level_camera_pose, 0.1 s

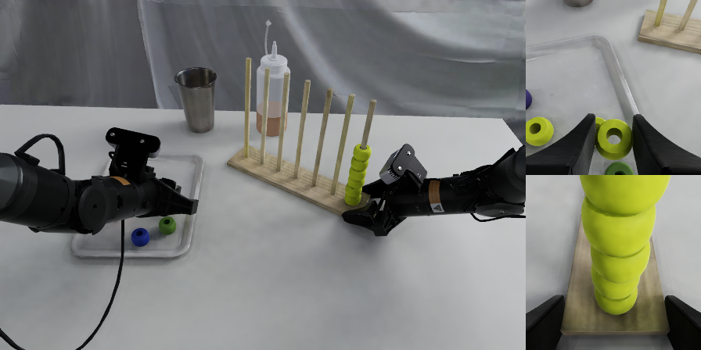R 183 501 485, -69 58 43, 54 2 84, 71. L -150 440 451, 24 62 75, 95 1 -31, 27. Camera 513, 1 67 74, 100 -2 0
R546625371431558543554502584071 L463610363524562575595501469027

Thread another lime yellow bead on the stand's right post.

R546625371431558543554502584063 L474603363536561570589500454012
